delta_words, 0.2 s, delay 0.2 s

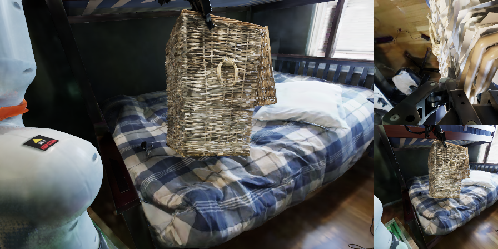R 80 1 736, 43 90 -12, -24 24 94, 22. Camera 573, -4 46 89, 100 10 0

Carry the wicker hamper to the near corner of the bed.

R left 30 down 17 near 64 tipaway 6 cw 2 tipright 3 close 22
